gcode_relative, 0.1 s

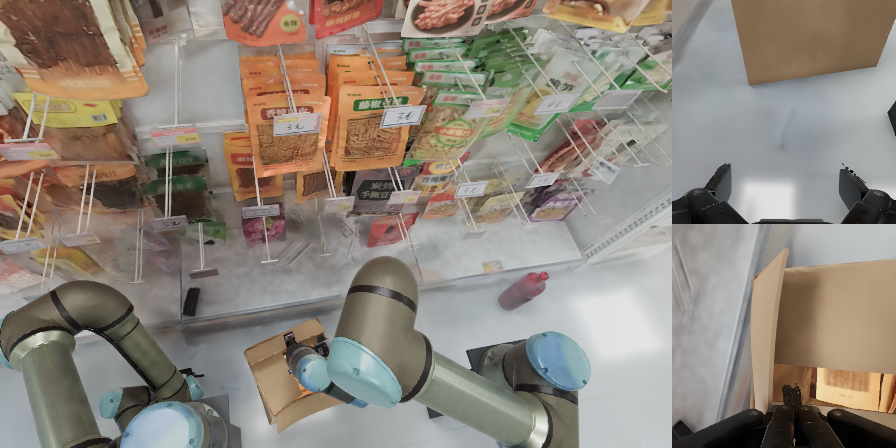R 206 130 316, 40 12 -91, -87 -27 -42, 0. L 177 432 56, 8 -66 -75, -100 -5 -7, 88. Camera -61 162 1539, 47 -17 -86, -19 -98 9

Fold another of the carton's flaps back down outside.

T1 G91 G1 X4.5 Y1.4 Z3.6
